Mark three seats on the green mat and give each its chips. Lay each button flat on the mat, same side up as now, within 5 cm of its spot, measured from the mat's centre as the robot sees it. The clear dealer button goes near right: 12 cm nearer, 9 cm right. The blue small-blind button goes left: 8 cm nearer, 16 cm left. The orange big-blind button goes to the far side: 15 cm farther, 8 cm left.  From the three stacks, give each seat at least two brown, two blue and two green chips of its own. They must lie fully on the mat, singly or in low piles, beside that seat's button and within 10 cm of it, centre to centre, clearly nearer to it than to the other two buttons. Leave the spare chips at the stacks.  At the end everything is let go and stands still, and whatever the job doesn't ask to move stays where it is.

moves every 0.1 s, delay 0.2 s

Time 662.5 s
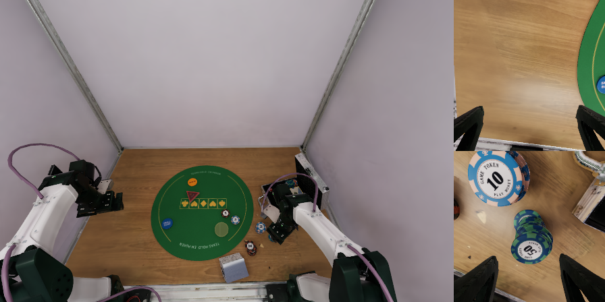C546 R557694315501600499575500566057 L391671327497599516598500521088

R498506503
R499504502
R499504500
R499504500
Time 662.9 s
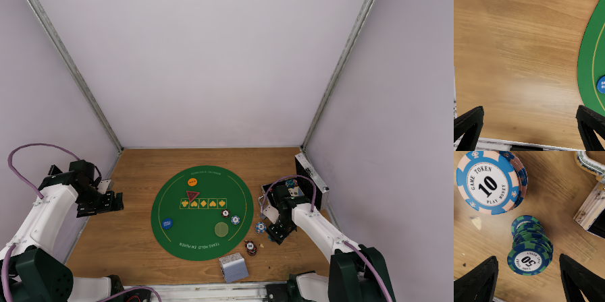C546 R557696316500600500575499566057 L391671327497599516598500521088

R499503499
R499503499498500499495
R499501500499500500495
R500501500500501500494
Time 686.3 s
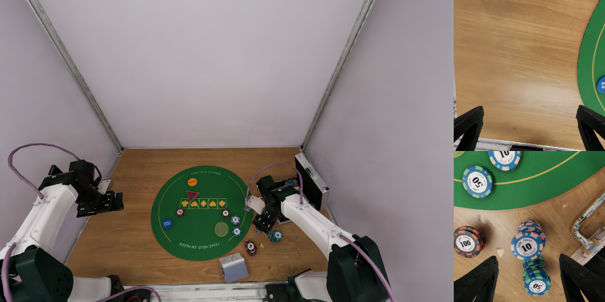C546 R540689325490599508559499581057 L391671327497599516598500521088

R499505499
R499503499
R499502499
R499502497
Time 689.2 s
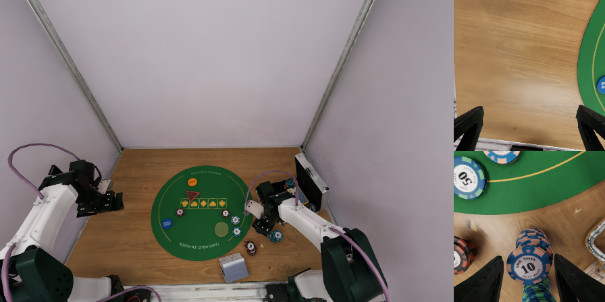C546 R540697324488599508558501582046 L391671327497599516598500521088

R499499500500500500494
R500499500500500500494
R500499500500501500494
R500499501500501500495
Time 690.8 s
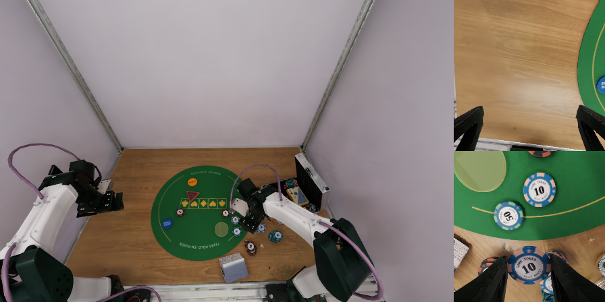C546 R522693323489599503554503584039 L391671327497599516598500521088

R456500515504501500500
R464500512504500500500
R464499512504501501500
R463498513505501501500
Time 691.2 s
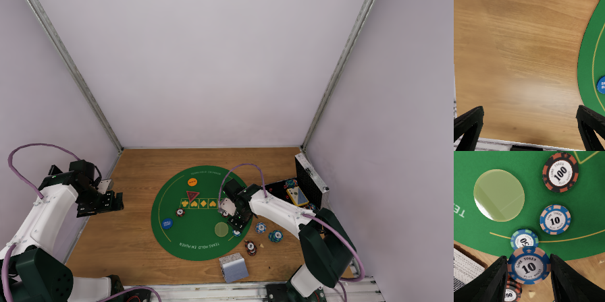C546 R513694324489599503554503584039 L391671327497599516598500521088

R454499514505500501500
R463499510504500500500
R464500511504500500500
R463499512504501500500
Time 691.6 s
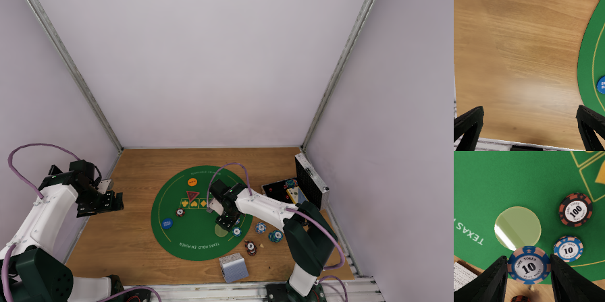C546 R500695325488599503553503585039 L391671327497599516598500521088

R455500513504500500500
R466500508503500500500
R468501507
R467500507503500499500
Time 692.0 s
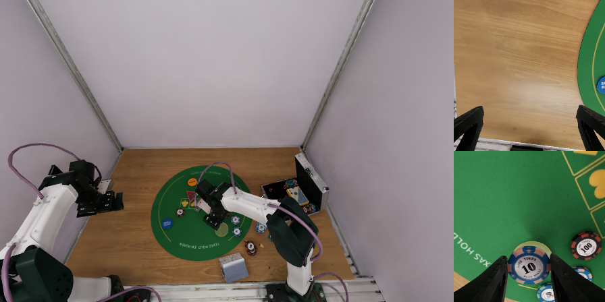C546 R490696327487599505553503585039 L391671327497599516598500521088

R456500510503499499500
R465500507503499499500
R467501505
R469501505502500498500
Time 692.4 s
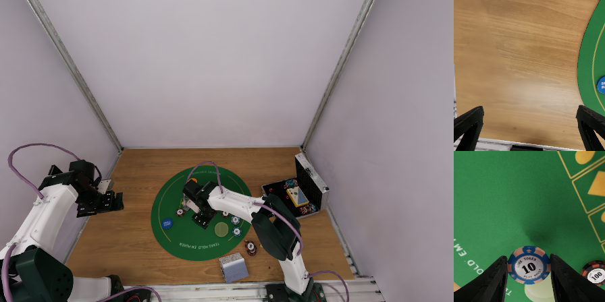C546 R478697329486599505552503586039 L391671327497599516598500521088

R460501508503499498500
R468501505503499498500
R474505502502499498500
R481505502502500497500
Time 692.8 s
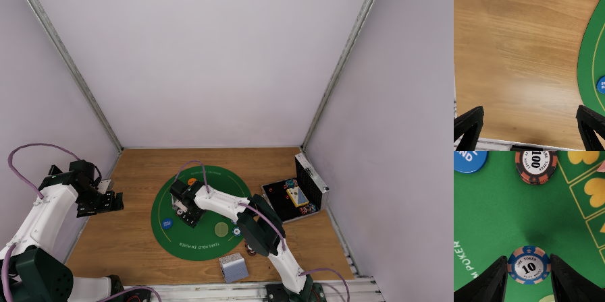C546 R466698330486599505551503586039 L391671327497599516598500521088

R480505505
R480506505502500498500
R485504502
R492505501
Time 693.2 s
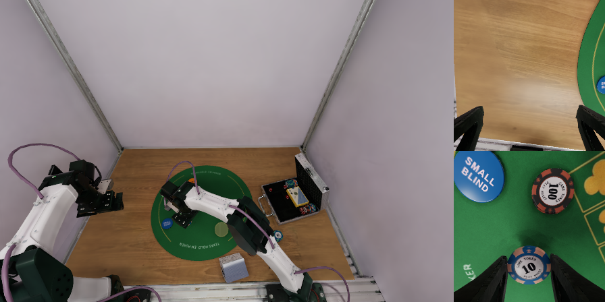C546 R459700330487599505551503586039 L391671327497599516598500521088

R496506501
R498507501503499499500
R498509501503499499500
R498511501503499499500
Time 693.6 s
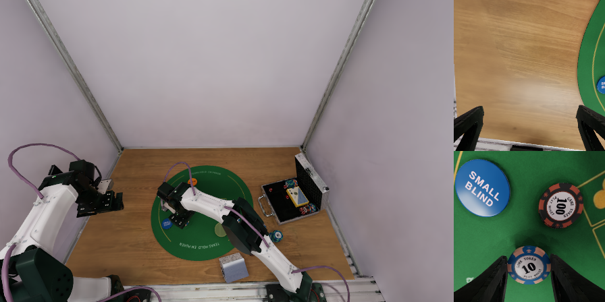C546 R457702330487599504551503586039 L391671327497599516598500521088

R498513501503499499500
R498512501503499499500
R498510501503499498500
R498508501502499498500
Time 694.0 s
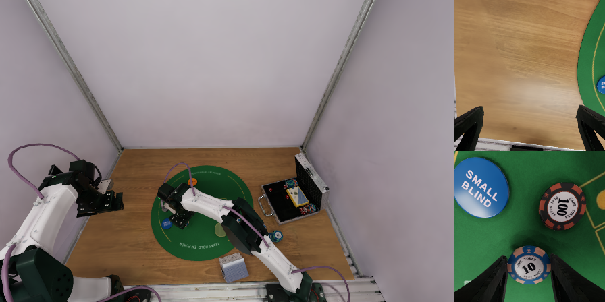C546 R457704330487599504551503586039 L391671327497599516598500521088

R498507500502499498500
R498505501503499499500
R497501501503499500500
R497500501503499500500
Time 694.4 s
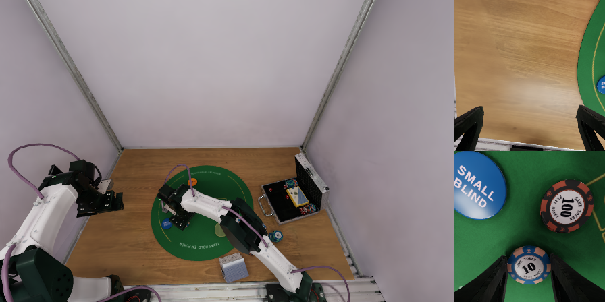C546 R457706330489599504551502586039 L391671327497599516598500521088

R498501501
hold
hold
hold
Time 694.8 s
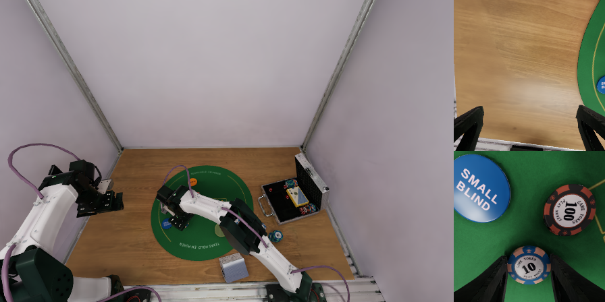C546 R456706330488599506550500587039 L391671327497599516598500521088

hold
hold
R502501500
R502501500
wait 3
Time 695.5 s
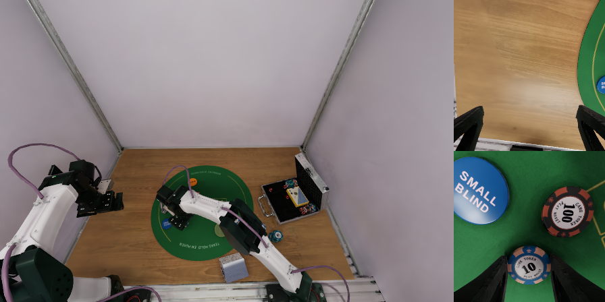C546 R456706330488599507550500587039 L391671327497599516598500521088

hold
R500500500500500500519
R500500500500500500519
R500500500500500500514
hold
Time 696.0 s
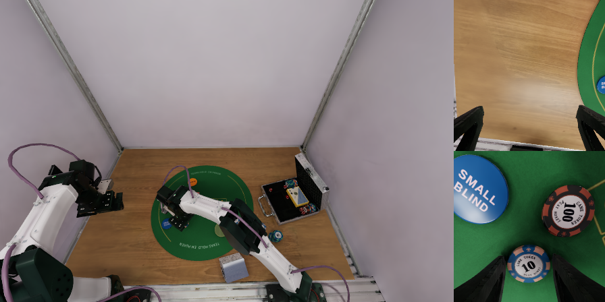C546 R456706330488599507550500587056 L391671327497599516598500521088

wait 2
R500495500
R500489500
R500483500
R500476500
R502465501500502501500
R505458500501503501500
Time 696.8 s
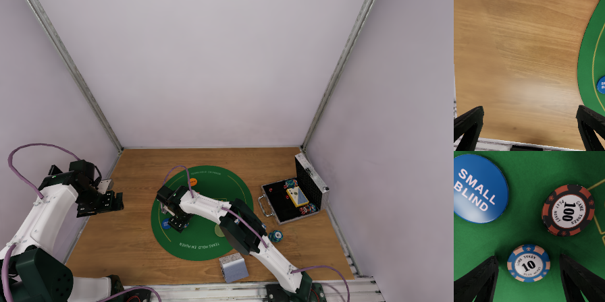C546 R456706330489599506550500587057 L391671327497599516598500521088

R520460497501506502500
R533460494502509502500
R541459494503511503500
R540461499505512505500
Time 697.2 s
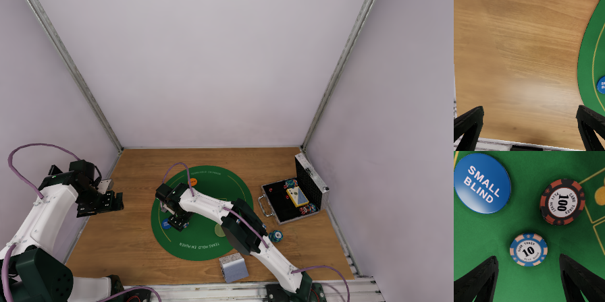C546 R459702329491599505551500586057 L391671327497599516598500521088

R539470502506512506500
R541480501505512506500
R528484502505510505500
R526483503505510506500
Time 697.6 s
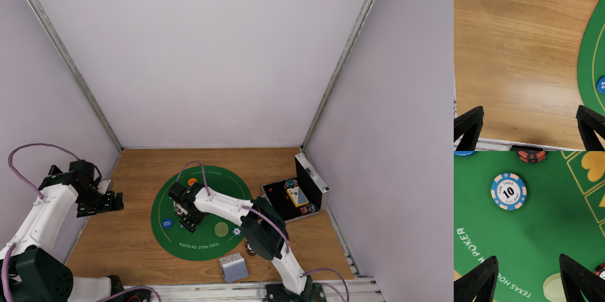C546 R474695326493600506559499581057 L391671327497599516598500521088

R527482504506510506500
R538484499505511505500
R530482502505509505500
R529481503506510505500
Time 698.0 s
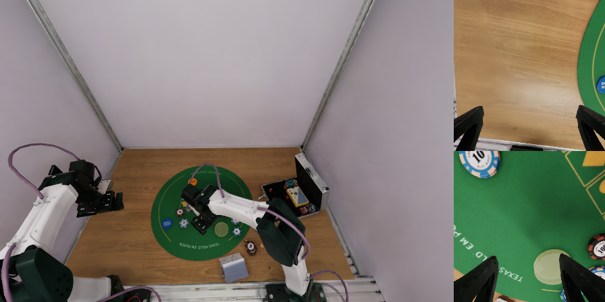C546 R485694324492599508565499576057 L391671327497599516598500521088

R530484502505510505500
R540488498504511504500
R531487500504509503500
R530486501505509504500
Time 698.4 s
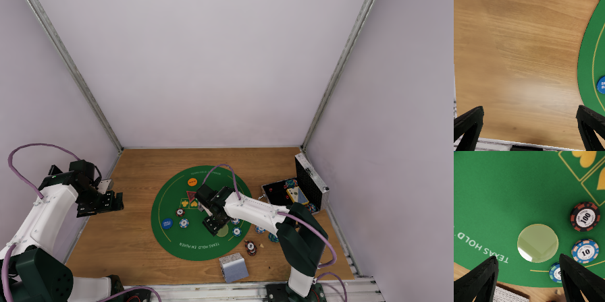C546 R499692323491599510572499569057 L391671327497599516598500521088

R531488500505509503500
R542491497504511503500
R533489500504509502500
R532488500504509503500
